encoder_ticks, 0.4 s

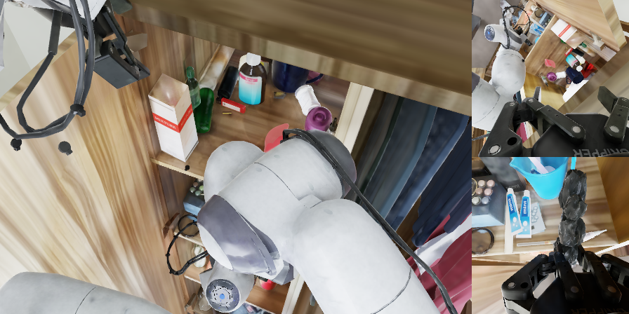R joints 55 56 -6 -121 -122 150 8, 359 72 -310, 59 -5 -81, -23 -97 -11, 25. L joints -3 -63 5 -131 -6 95 62, 282 220 468, 44 -17 -88, 82 47 32, 88. Camera -105 6 835, 56 13 -82, 22 -98 0
2673,2683,1980,671,661,3754,2143,25,2016,1333,2105,562,1980,3128,2758,88

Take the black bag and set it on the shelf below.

2705,2784,1956,750,809,3619,2093,0,2016,1333,2106,562,1980,3130,2758,88
